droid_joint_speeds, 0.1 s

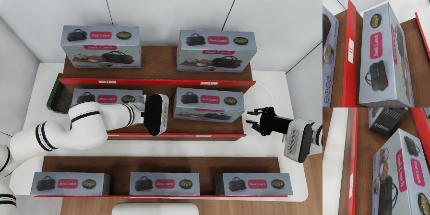R joints 10 49 -108 -86 -54 -53 -290, 388 -308 260, 45 52 -72, 86 -4 51, 23. L joints -60 -83 121 99 115 64 208, 413 -12 265, 38 -48 -79, -89 7 -46, 24. Camera 161 13 955, 35 -3 -94, 0 -100 3

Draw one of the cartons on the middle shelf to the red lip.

[-0.09, 0.02, 0.09, 0.02, 0.05, 0.01, -0.10, 0.60, -0.11, -0.05, 0.00, -0.09, 0.01, 0.01, -0.03, 0.61]
